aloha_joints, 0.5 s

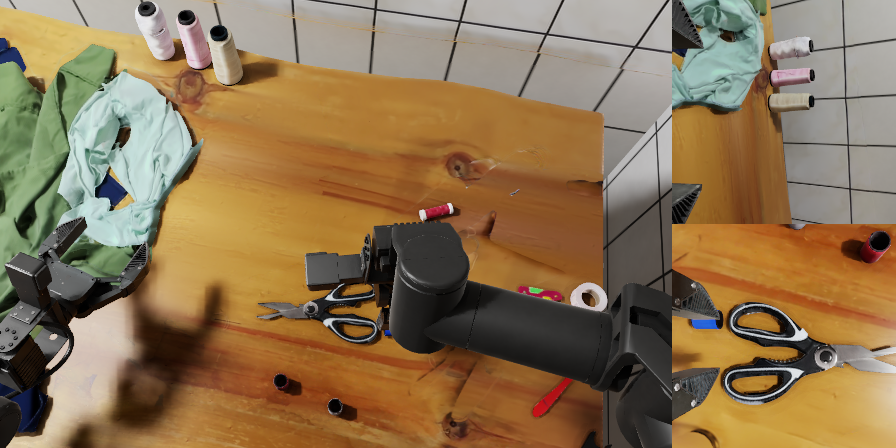R joints -81 -36 93 -114 -7 67 70, 427 -90 58, -2 4 -100, 98 20 -1, 47. L joints 30 47 15 -124 44 15 0, 480 336 124, 94 -24 -26, -25 -97 -3, 108. Camera 150 -49 949, 41 5 -91, 12 -99 0
[0.527, 0.826, 0.257, -2.158, 0.776, 0.254, -0.002, 1.00, -1.421, -0.635, 1.616, -1.995, -0.120, 1.165, 1.220, 0.43]

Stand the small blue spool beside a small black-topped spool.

[0.527, 0.826, 0.257, -2.158, 0.776, 0.254, -0.002, 1.00, -1.610, -0.301, 1.922, -2.007, -0.158, 1.564, 1.234, 0.43]
